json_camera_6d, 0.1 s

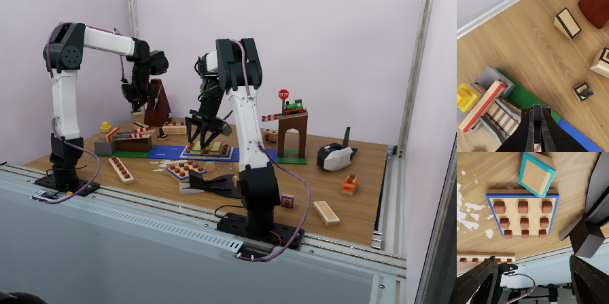R -96 -31 1163, -34 94 8, 59 28 -76, 66. L -339 -163 1372, -30 62 72, 84 -18 51, 5. Camera 503, 0 -93 -37
{"right": {"position": [-0.096, -0.031, 1.163], "rotation": [0.733, 0.205, 0.648, 0.592, 0.277, -0.757], "gripper": 0.066}, "left": {"position": [-0.339, -0.163, 1.372], "rotation": [-0.451, -0.760, 0.468, 0.840, -0.184, 0.511], "gripper": 0.005}}

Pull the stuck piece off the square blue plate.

{"right": {"position": [-0.096, -0.031, 1.163], "rotation": [0.733, 0.204, 0.649, 0.592, 0.279, -0.756], "gripper": 0.067}, "left": {"position": [-0.348, -0.155, 1.423], "rotation": [-0.554, -0.763, 0.333, 0.703, -0.214, 0.678], "gripper": 0.000}}
